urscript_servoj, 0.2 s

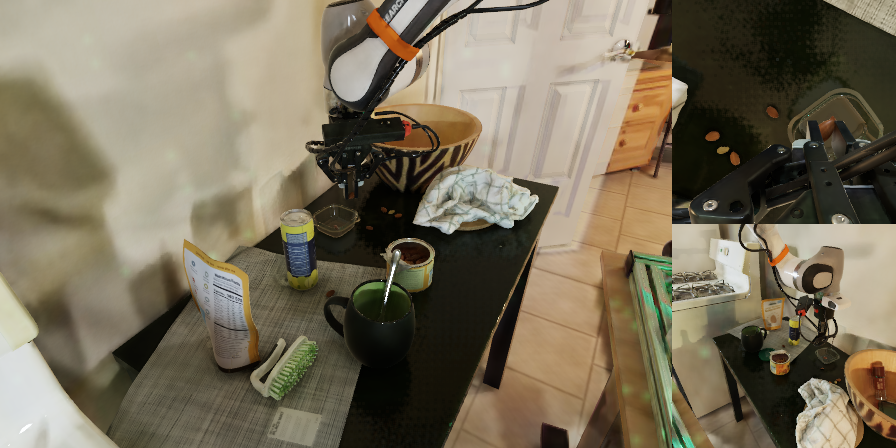R joints -6 26 -6 -112 2 141 44, 612 -129 115, 2 -3 -100, 84 55 0, 15. Camera 302 575 540, 37 -75 -55, -91 -41 -5
servoj([-0.1000, 0.4599, -0.1067, -1.9603, 0.0307, 2.4552, 0.7632])
rq_move(211)

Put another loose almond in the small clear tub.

servoj([-0.1399, 0.6207, -0.0810, -1.7688, 0.0633, 2.3979, 0.7026])
rq_move(255)
